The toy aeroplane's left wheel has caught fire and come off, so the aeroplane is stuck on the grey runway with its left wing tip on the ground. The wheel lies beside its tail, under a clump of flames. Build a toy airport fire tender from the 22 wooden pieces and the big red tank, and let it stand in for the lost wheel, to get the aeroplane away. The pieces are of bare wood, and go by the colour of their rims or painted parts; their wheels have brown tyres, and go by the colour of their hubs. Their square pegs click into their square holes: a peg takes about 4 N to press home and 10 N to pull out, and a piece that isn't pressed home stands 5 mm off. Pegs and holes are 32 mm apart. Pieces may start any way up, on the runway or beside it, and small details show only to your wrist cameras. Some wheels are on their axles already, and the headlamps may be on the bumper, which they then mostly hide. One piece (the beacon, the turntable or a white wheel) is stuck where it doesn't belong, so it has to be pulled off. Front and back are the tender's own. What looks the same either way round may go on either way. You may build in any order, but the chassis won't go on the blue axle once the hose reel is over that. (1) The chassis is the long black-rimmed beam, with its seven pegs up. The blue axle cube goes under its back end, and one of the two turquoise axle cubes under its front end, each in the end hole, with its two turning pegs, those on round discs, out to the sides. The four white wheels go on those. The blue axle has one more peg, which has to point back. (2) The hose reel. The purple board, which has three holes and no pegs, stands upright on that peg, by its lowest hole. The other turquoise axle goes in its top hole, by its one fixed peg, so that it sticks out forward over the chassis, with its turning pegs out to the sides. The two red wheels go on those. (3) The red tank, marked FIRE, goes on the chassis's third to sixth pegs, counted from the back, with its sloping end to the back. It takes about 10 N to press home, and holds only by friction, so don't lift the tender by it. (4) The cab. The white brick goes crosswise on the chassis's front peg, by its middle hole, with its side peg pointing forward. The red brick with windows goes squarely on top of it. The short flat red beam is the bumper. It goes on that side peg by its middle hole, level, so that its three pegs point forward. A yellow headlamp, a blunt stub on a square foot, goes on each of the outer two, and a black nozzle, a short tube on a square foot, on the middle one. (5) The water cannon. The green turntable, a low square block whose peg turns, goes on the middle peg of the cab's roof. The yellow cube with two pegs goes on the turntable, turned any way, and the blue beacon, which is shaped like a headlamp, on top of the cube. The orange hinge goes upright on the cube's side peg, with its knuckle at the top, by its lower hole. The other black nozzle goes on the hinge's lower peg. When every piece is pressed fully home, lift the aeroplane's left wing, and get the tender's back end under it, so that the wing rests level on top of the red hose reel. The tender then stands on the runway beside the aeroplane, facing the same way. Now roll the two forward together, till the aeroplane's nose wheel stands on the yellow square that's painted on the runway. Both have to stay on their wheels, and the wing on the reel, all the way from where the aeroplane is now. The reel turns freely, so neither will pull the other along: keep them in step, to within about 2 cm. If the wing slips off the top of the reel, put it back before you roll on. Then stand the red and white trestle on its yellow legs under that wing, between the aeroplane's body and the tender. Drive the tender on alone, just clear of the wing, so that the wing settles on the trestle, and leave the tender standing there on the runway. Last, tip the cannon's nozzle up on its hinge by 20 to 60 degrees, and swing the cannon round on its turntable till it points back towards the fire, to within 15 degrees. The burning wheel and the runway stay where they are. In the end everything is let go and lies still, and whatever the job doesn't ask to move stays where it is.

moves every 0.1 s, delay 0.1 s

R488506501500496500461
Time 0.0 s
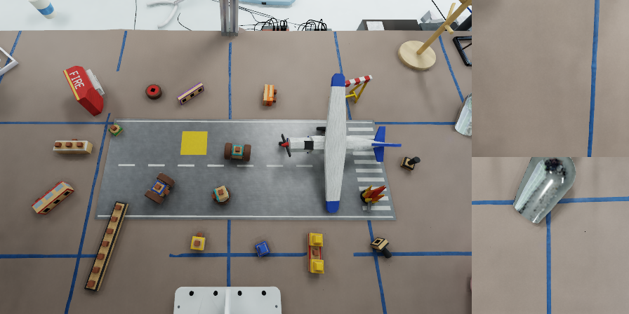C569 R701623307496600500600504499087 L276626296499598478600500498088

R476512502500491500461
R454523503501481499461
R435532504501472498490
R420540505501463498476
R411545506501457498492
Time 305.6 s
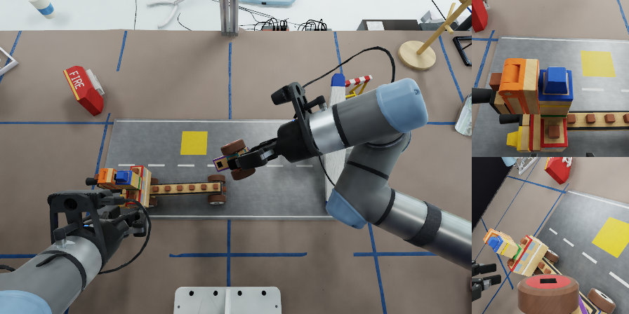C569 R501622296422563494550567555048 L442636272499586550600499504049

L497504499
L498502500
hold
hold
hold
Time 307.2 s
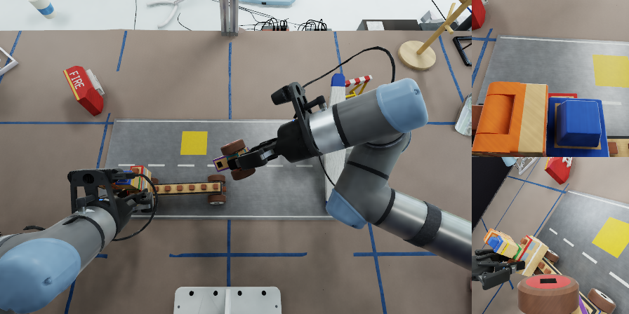C569 R501622296422563494550567555048 L440645284498587550600499505049

L501501501501500500460
L501500501501500500460
hold
L501500499500500500467
L501500499500500500468
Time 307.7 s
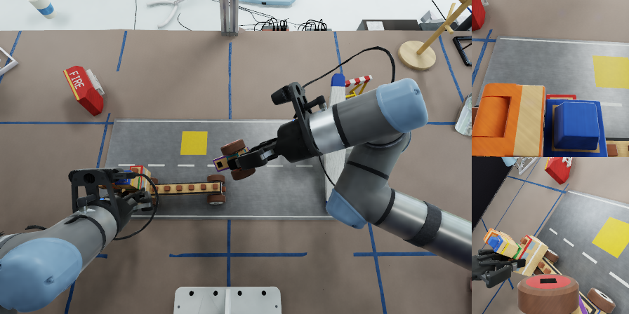C569 R501622296422563494550567555048 L440646284498586550600499505032

L500500499500500500468
L500500499500500500468
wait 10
L501489501
L501477501
L513468501
L526462502
L543468502500499500490
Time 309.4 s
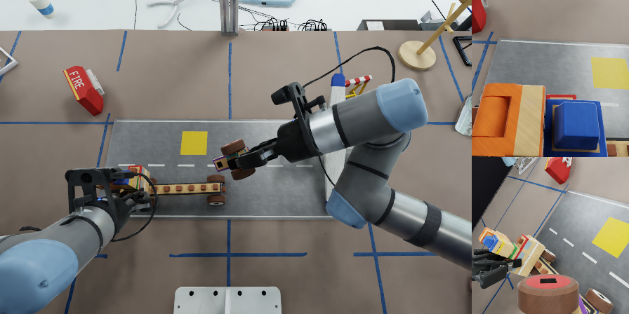C569 R501622296422563494550567555048 L442641283498587550600499505032

L558476502
R512497498498502493490 L564493502
R524495496495504487490 L566509501
R544507492492509475490 L553522501
R561520490490514465490 L539531501
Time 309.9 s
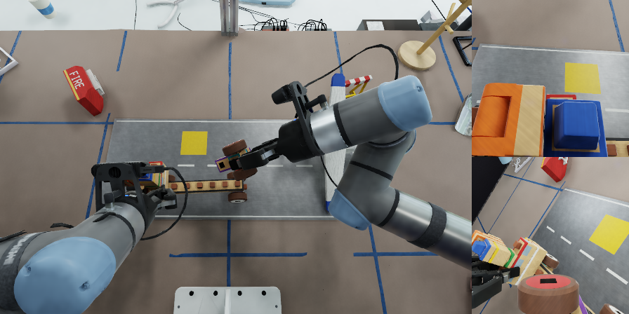C569 R504621295427568494556565552048 L459638284498587550600499505032

R569544487489518457490 L524529501
R574563486489521452490 L514525501
R561576484491520456490 L508517501
R548583485493518460490 L504510501
R530573487496513471490 L503505501
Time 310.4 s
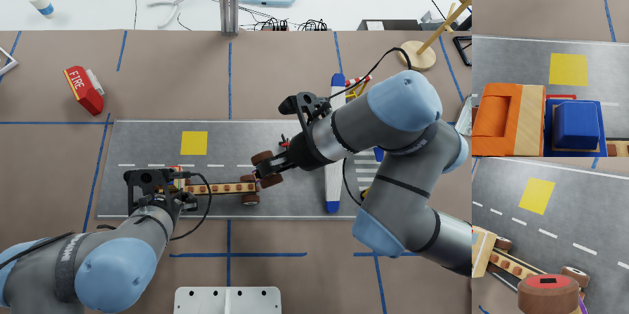C569 R523637292462592496587537532048 L464645283498587550600500506032

R515561490497509479490 L502502501
R506542493498505487490 L501501501
R502526496499503493490
R500514497500502496490
R500507498
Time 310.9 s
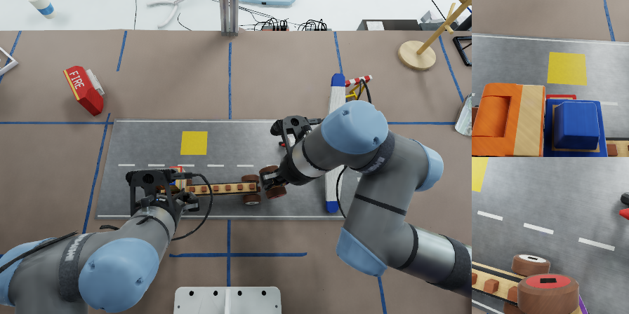C569 R527652290478597496594522524048 L465645284498587550600499506032

R500504499
R500503499
hold
hold
hold
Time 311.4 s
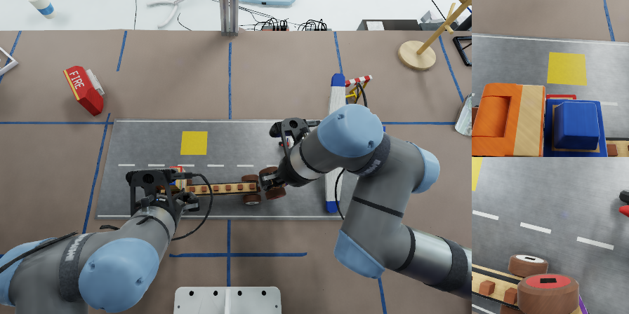C569 R527652290479598497595521524048 L465645284498587550600499506032

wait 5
R491499500500499501490
R483499500
R482499500
R483500500
R486500500
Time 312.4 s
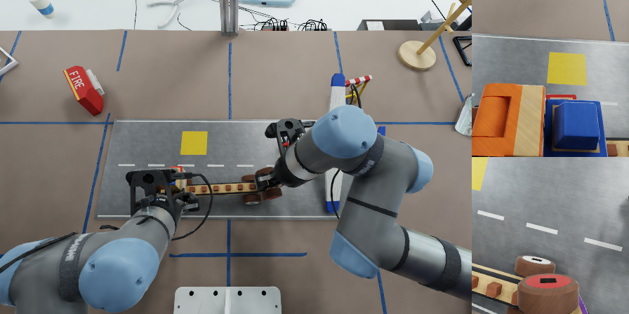C569 R523653290478598497595522524048 L465646284498587550600499506032

R489500500
R493499499
R495497498
R498497497
R499496497
